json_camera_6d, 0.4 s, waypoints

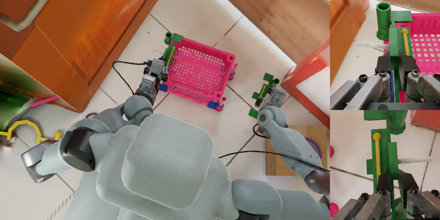R 414 -42 1700, 16 -25 96, 91 41 -4, 10. L -3 -199 1566, 29 -68 67, 94 33 -7, 10. Camera 1792, 0 -16 -99
{"right": {"position": [0.414, -0.042, 1.700], "rotation": [0.378, -0.879, -0.291, 0.912, 0.407, -0.043], "gripper": 0.010}, "left": {"position": [-0.003, -0.199, 1.566], "rotation": [0.176, -0.653, -0.737, 0.941, 0.330, -0.068], "gripper": 0.010}}

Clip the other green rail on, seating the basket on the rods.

{"right": {"position": [0.320, -0.084, 1.581], "rotation": [0.329, -0.899, -0.289, 0.934, 0.356, -0.044], "gripper": 0.000}, "left": {"position": [-0.001, -0.206, 1.560], "rotation": [0.172, -0.646, -0.743, 0.941, 0.330, -0.069], "gripper": 0.000}}
